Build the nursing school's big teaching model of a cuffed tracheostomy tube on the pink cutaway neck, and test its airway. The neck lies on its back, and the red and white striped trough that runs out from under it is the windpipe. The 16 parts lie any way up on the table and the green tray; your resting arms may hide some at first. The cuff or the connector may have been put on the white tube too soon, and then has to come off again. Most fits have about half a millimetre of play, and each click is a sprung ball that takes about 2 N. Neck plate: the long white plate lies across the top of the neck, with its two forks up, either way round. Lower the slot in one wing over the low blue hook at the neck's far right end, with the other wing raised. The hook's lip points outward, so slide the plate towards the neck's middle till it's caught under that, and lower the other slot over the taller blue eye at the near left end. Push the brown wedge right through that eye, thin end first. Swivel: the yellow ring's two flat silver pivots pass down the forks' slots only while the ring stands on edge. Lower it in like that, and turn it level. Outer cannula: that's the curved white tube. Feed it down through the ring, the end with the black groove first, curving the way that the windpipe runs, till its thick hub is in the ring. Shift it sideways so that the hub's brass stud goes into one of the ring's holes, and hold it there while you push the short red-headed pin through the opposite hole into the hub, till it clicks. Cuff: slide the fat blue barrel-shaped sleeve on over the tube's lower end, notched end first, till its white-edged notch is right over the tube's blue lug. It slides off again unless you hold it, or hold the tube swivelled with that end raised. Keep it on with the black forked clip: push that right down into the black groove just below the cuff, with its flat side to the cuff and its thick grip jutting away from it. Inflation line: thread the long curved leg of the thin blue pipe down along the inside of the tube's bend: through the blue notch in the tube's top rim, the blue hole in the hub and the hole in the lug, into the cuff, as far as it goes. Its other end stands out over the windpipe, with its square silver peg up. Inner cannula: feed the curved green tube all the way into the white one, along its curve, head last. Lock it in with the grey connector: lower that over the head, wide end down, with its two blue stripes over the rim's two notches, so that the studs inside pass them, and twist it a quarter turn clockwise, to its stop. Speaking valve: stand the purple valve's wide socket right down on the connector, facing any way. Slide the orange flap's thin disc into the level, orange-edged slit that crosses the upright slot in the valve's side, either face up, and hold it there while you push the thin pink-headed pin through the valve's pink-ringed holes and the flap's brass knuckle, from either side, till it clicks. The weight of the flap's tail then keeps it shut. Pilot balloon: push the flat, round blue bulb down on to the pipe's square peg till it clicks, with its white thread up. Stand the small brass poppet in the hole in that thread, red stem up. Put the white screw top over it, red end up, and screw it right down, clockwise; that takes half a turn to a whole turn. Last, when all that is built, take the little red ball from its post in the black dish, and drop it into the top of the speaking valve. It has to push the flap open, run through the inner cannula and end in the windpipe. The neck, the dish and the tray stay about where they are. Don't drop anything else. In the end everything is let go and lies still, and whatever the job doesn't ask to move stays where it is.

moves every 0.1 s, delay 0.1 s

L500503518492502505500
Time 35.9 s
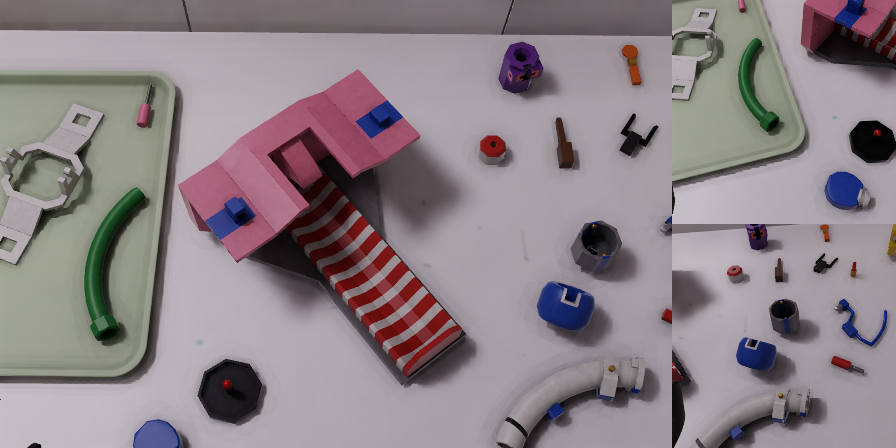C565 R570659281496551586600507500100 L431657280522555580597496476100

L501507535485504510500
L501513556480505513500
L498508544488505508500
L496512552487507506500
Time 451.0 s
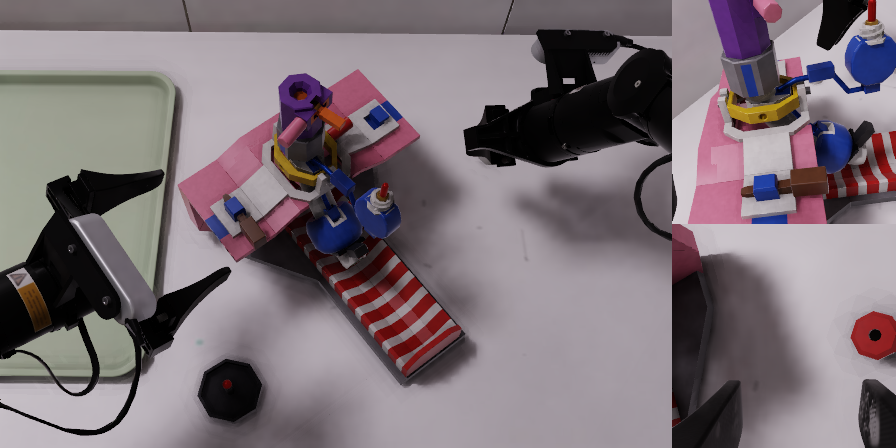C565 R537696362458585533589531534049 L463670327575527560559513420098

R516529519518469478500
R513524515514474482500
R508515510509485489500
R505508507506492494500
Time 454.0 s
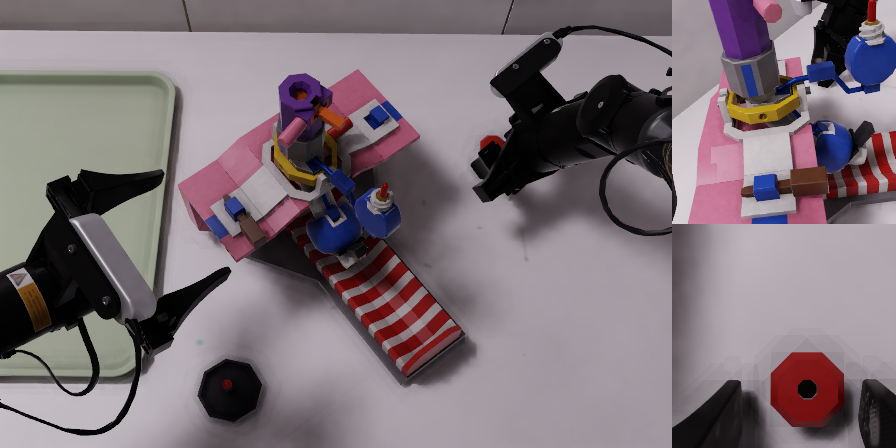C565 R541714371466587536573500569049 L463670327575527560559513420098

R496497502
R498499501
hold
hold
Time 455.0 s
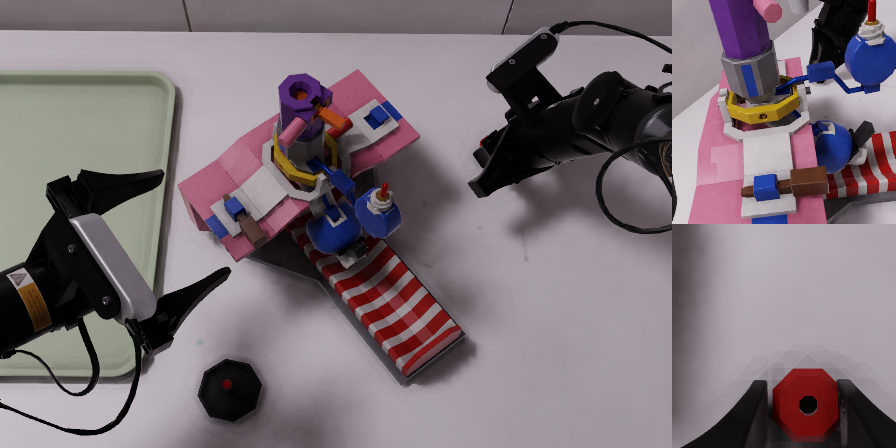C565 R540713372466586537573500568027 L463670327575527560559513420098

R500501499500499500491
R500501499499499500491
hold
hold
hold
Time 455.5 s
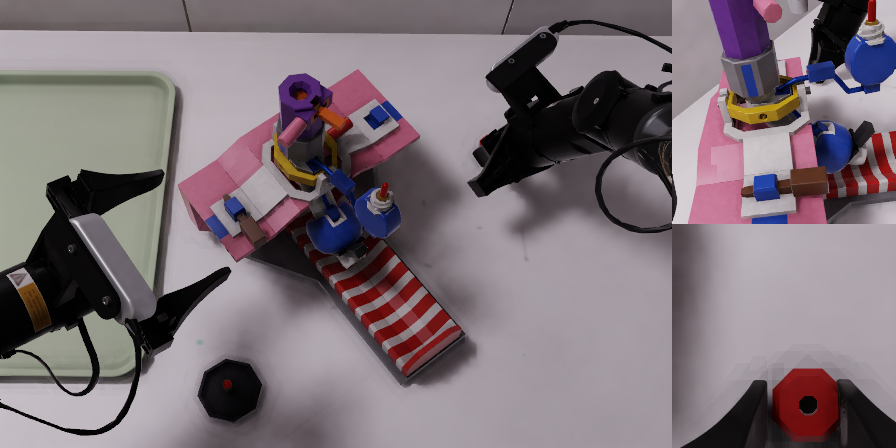C565 R540713372465586536573500569027 L463670327575527560559513420098

hold
hold
R498483497500499500490
R495465494499497500490
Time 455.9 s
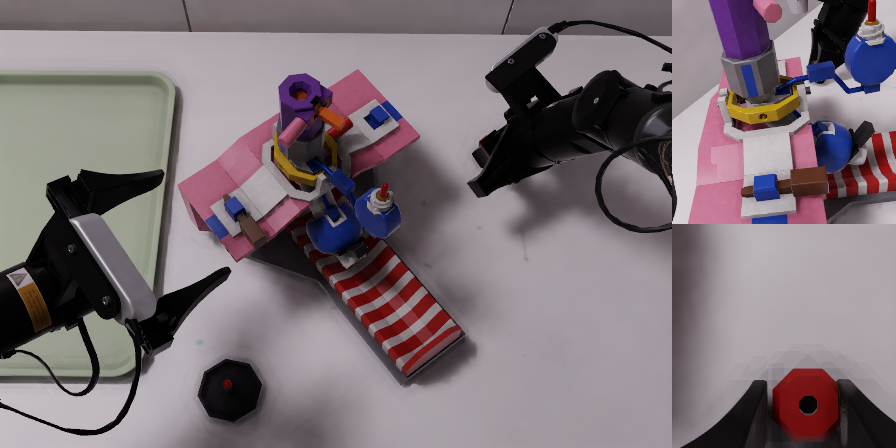C565 R540713371465587536572500569027 L463670327575527560559513420098

R484445484500491501490
R473432476501485502490
R466428468502482503490
R463427463502481503490
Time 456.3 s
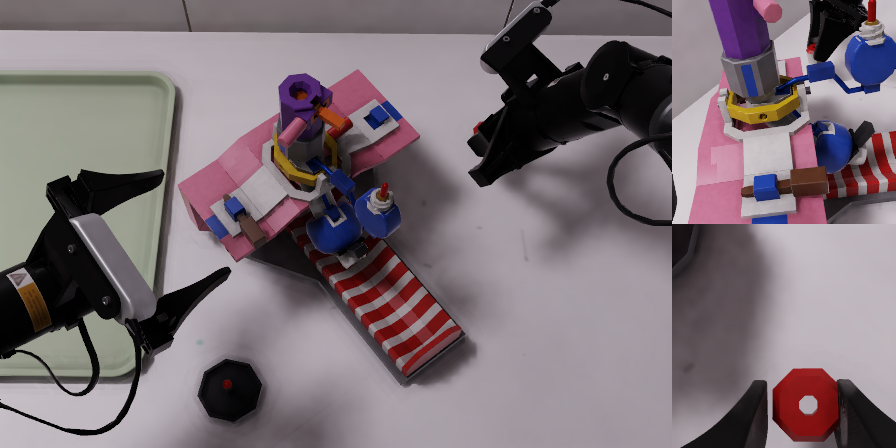C565 R535697367461586531564502576027 L463670327575527560559513420098

R461430459502481504490
R459432457502482505490
R461431458502485507490
R464429460503487509490
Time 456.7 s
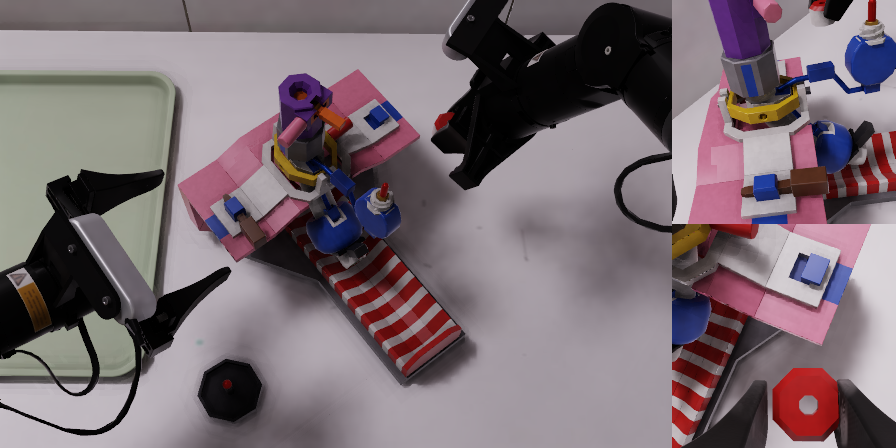C565 R523674355451584523547503588027 L463670327575527560559513420098

R466446454499487508490
R467465448494485505490
R474493458493488502490
R482511472495491500490
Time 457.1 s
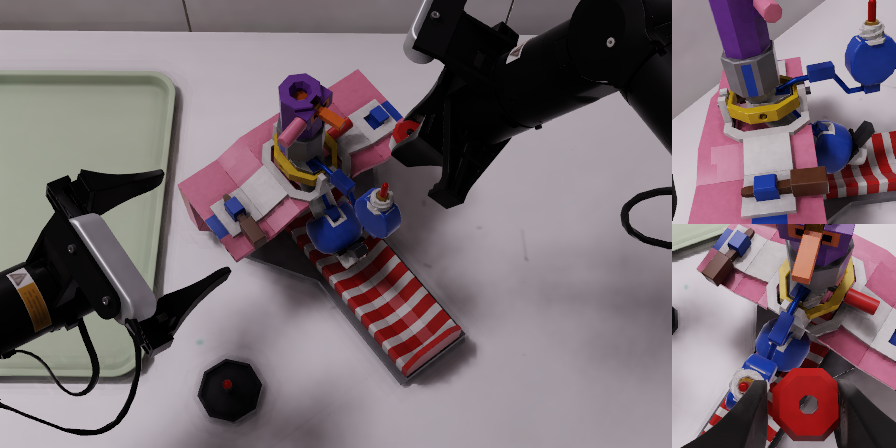C565 R512659342443581514531506595027 L463670327575527560559513420098

R491511487498496500490
R495506494
R496502499
R496501500
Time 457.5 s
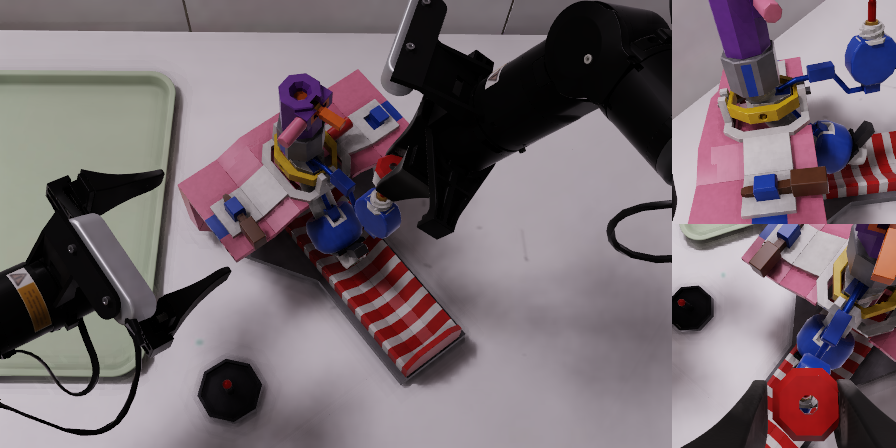C565 R510661337443582507526509596027 L463670327575527560559513420098

R497501500
R497501500
R497501500
R498501499
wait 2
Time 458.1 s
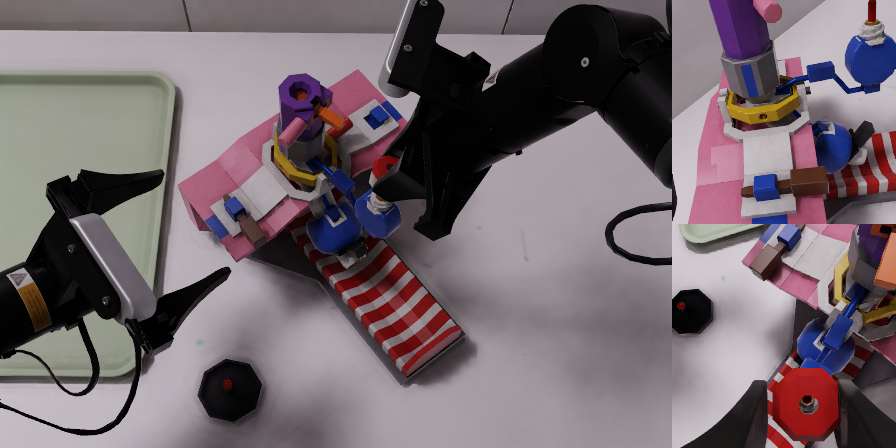C565 R509661337443582508526509596027 L463670327575527560559513420098

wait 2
R500502500
R500505500501501499490
R499507500
R499508500
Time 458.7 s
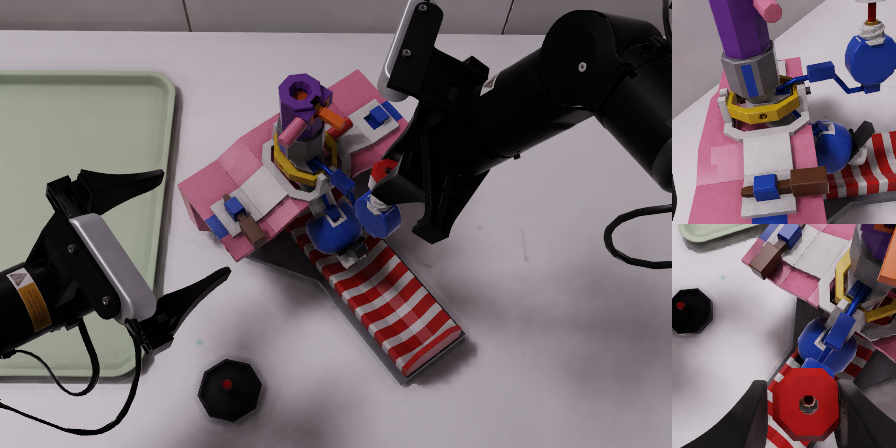C565 R509663337443582508526509596027 L463670327575527560559513420098

R499507501
R500507501
R500507501
R500505500
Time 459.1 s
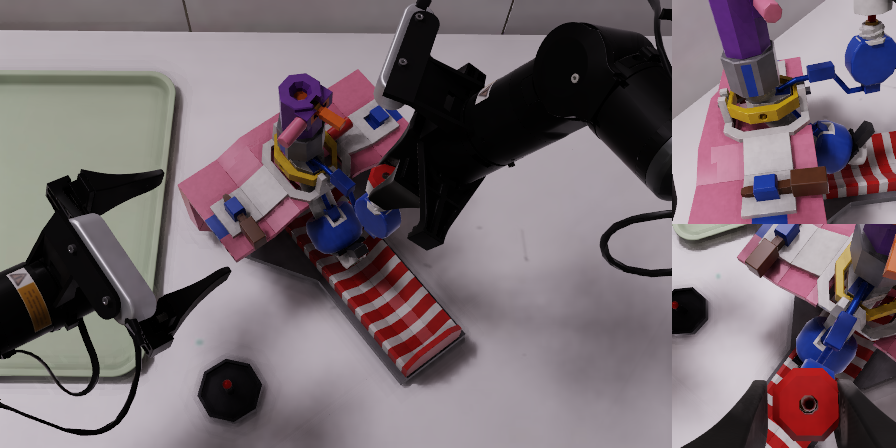C565 R509665337443582509527508596027 L463670327575527560559513420098

R500503500
R500502500
hold
hold
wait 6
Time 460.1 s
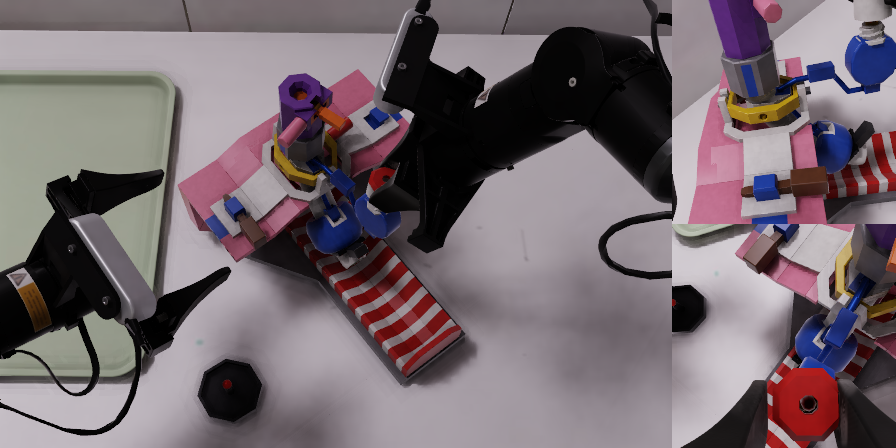C565 R509666337443582509527508596027 L463670327575527560559513420098

R500501500500500501490
R500503501
R501504501
R501504502500501501490
R501504502
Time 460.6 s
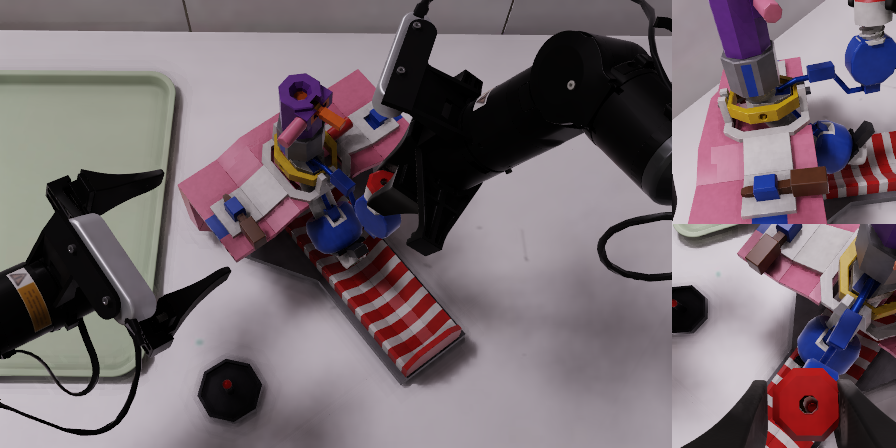C565 R508667336443582508526509596027 L463670327575527560559513420098

R501505501
R500505501
R500506500
R501506500
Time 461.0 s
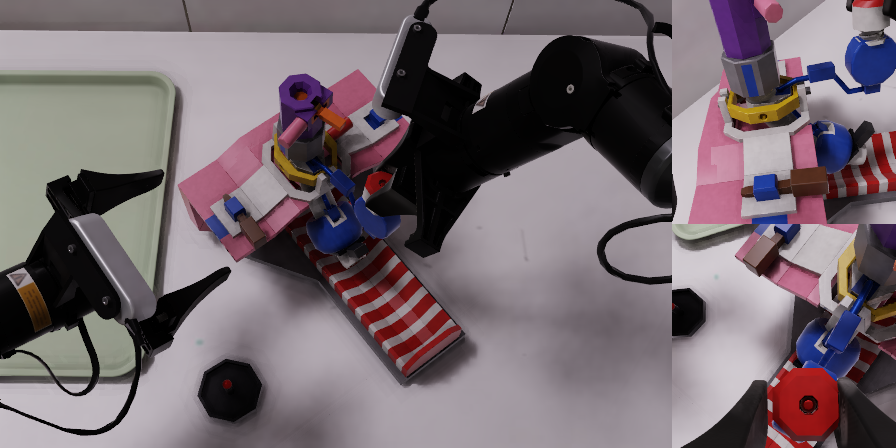C565 R508668337442581509527508596027 L463670327575527560559513420098

R500500500
R500500500500500500490
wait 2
R502501499499502499490
R504502499498504498490
R503502499498510498490
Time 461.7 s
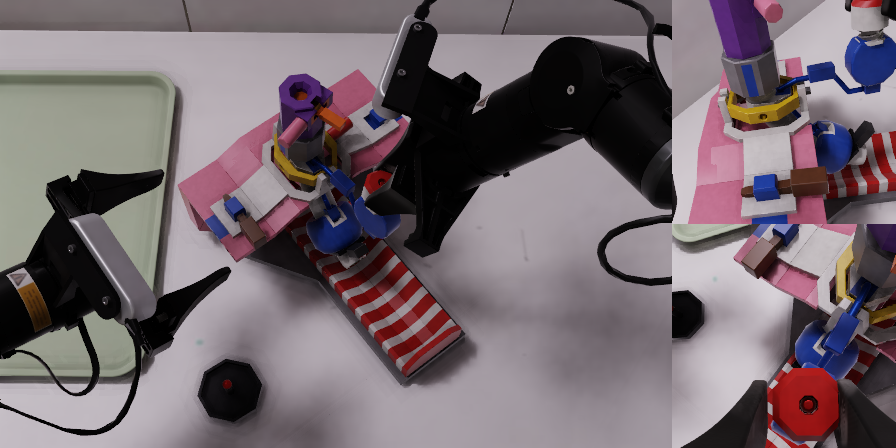C565 R508668337442581510528508596027 L463670327575527560559513420098

R503502499498515498490
R503502499497520498490
R503502499497523498490
R503502499496524498490
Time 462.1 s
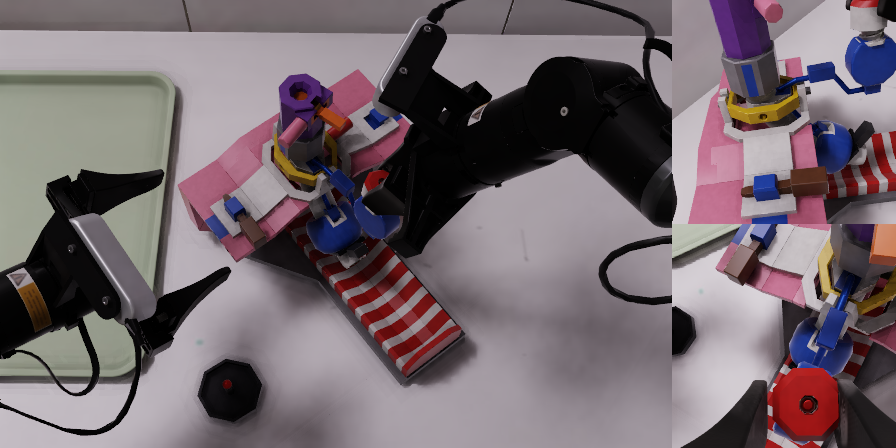C565 R508667336445581518543510590027 L463670327575527560559513420098

R503502499496525498490
R503502500497525498490
R503501501497526498490
R503501501497526498490
